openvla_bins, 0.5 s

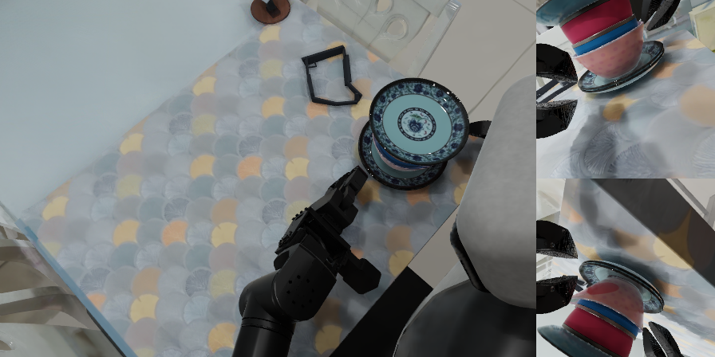R 395 -96 1024, -82 -9 56, -56 -6 -83, 21. L 163 -9 997, 42 -52 74, -59 47 66, 21. Camera 970, 0 -38 -93

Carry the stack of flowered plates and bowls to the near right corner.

131 125 117 128 128 128 59 126 127 116 128 128 128 61
